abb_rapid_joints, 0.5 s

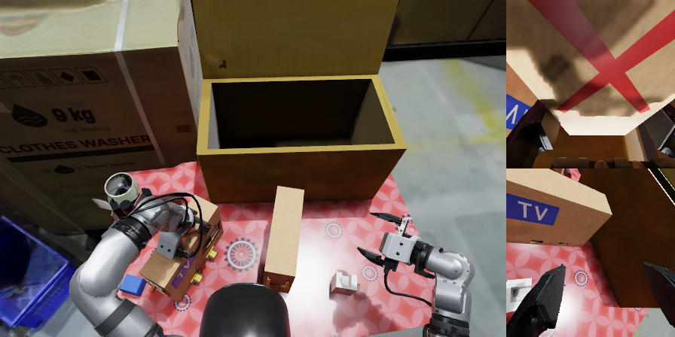R joints -1 -67 -32 3 31 -7 75, 271 -259 226, 59 67 -46, 78 -32 53, 80. L joints -135 65 -129 4 56 -53 1, 326 154 158, 33 -17 -93, 46 89 0, 72. Camera 3 0 899, 55 1 -83, 0 -100 0
T_ROB_R: MoveAbsJ [-0.7,-67.1,-31.9,2.7,31.0,-7.1,75.4], vmax, fine, tool0;
T_ROB_R: g_MoveTo 79.8;
T_ROB_L: MoveAbsJ [-135.4,65.3,-129.0,4.2,55.6,-52.5,1.3], vmax, fine, tool0;
T_ROB_L: g_MoveTo 72.0;

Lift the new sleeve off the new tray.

T_ROB_R: MoveAbsJ [-25.1,-82.9,-4.5,-9.3,25.6,4.3,65.0], vmax, fine, tool0;
T_ROB_L: g_MoveTo 31.1;
